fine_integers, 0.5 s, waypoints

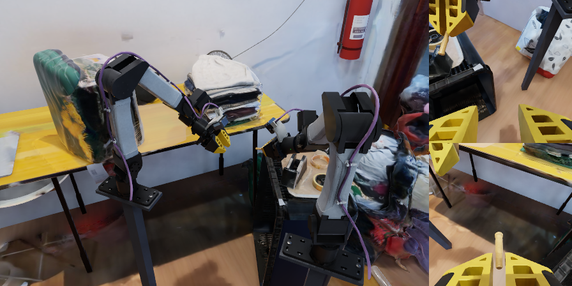R 306 -61 85, 22 84 -49, 97 -25 2, 6. L 245 66 95, -5 -87 -50, -100 5 1, 29. Camera -568 -247 721, 75 33 -57, 40 -92 0
30609,-6149,8457,-18028,-14149,-10639,569,24527,6604,9464,15358,-16083,8761,2950

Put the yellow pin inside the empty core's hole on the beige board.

37194,-10638,6356,-20427,-13507,-10014,0,24168,6518,10027,14930,-16073,8743,2980
